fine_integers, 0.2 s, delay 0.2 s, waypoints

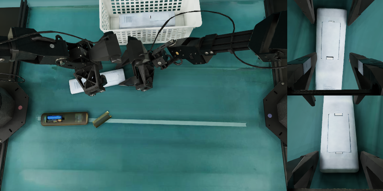R 120 85 17, -19 82 -53, 97 23 0, 49. L 102 133 72, 9 -32 -94, -96 -29 1, 39. Camera -164 3 809, 26 0 -96, 1 -100 0
12021,8470,1672,-13928,-17482,-7653,4899,10183,13298,7235,23407,-17239,3875,3922

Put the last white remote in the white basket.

12362,7570,5610,-13954,-17354,-7655,3252,5775,13729,10462,23781,-15717,4297,4014
